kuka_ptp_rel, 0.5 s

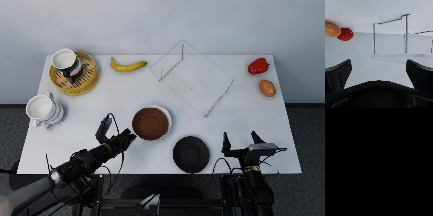R joints 1 1 3 2 19 -5, 180 -292 144, 95 2 -31, -4 100 -4, 100. L joints -45 56 -13 -4 1 -85, 182 118 111, 52 -52 -68, -48 48 -74, 0. Camera -6 -1 881, 37 0 -93, 0 -100 0

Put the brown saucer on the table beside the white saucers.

R: GRIP(99.8)
L: PTP_REL {A1 0.15, A2 -0.20, A3 7.05, A4 3.62, A5 -10.98, A6 -3.96}
